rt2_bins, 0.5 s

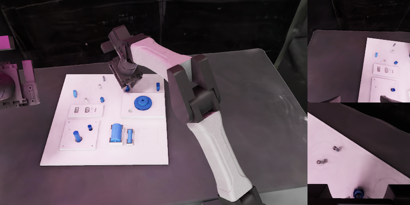R 506 -35 30, 44 19 -88, 39 -92 0, 31. L 336 244 219, 74 0 -67, -1 -100 -1, 74. Camera -124 0 706, 62 -13 -77, -20 -98 1

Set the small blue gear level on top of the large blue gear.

0 128 128 128 128 128 128 149 128 128 128 128 128 128 1
